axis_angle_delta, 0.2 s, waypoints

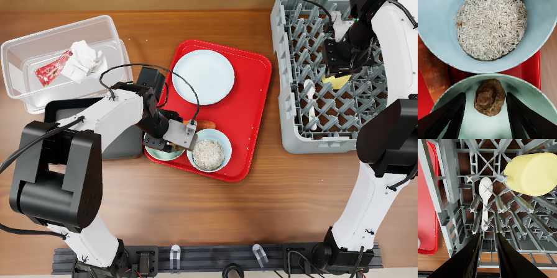R 432 -284 160, -2 0 -100, -1 -100 0, 22. L 302 113 35, -10 -36 -93, -94 35 -3, 52. Camera 66 30 789, 30 -1 -95, -2 -100 0

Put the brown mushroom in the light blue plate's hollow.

right position: 0.0 0.0 0.0; gripper: 2.2
left position: -0.7 0.5 -1.1; rotation: 0.25 0.95 0.16 2.8; gripper: 5.1
